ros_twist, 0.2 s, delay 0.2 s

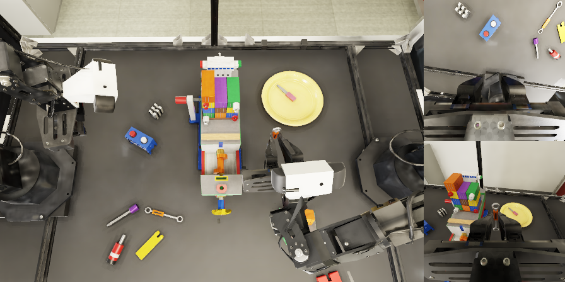R 39 -113 221, 96 5 -29, 7 -99 7, 9. L 79 275 198, 1 0 -100, -98 -18 -1, 27. Camera -119 9 684, 32 0 -95, -1 -100 -1

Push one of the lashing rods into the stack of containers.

right_twist: {linear: {x: 0.051, y: 0.079, z: -0.069}, angular: {x: 0.03, y: -0.46, z: -0.07}}
right_gripper: {position: 0.000}
left_twist: {linear: {x: 0.000, y: 0.000, z: 0.000}, angular: {x: 0.00, y: 0.00, z: 0.00}}
left_gripper: {position: 0.026}
